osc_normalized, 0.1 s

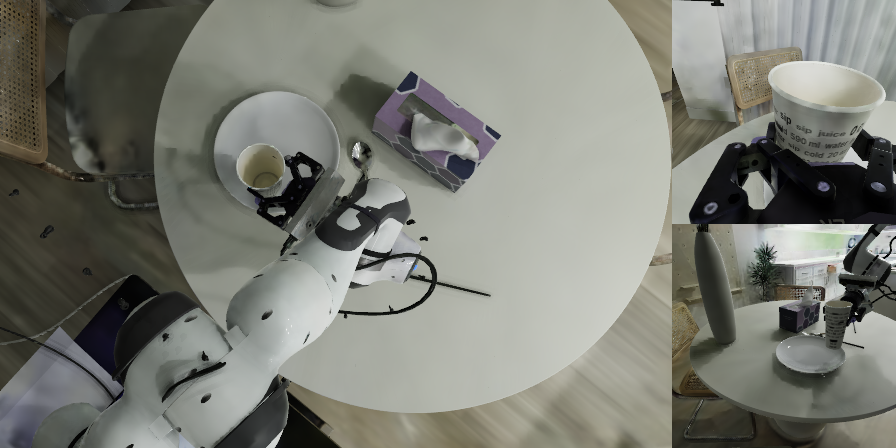R 519 165 164, -6 97 -25, 100 7 2, 78. Camera 380 -119 1321, 13 9 -99, 61 -79 0

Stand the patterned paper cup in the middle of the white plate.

[0.082, 0.032, -0.001, -0.005, -0.006, -0.078, -0.77]
